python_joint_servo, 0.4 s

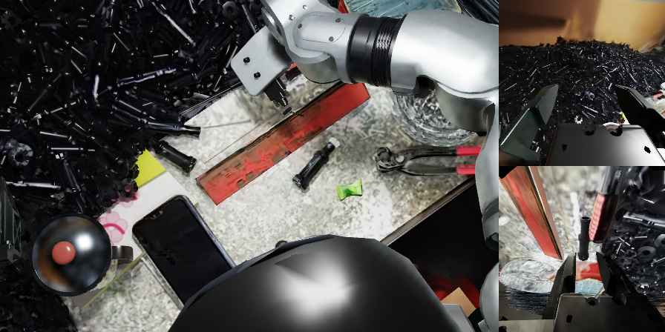R joints -80 -37 83 25 -7 39 71, 320 -176 36, 2 -26 -97, 99 10 0, 28. L joints -14 23 39 -52 -19 76 -35, 287 219 195, 92 -23 -31, -23 -97 4, 82. Camera 114 14 725, 16 -8 -98, -44 -90 0
right.servo_j([-1.393, -0.649, 1.448, 0.443, -0.124, 0.680, 1.232])
right.gripper.move(0.028)
left.servo_j([-0.252, 0.395, 0.686, -0.901, -0.328, 1.331, -0.613])
left.gripper.move(0.082)

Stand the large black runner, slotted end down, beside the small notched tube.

right.servo_j([-1.360, -0.626, 1.451, 0.490, -0.124, 0.649, 1.199])
right.gripper.move(0.027)
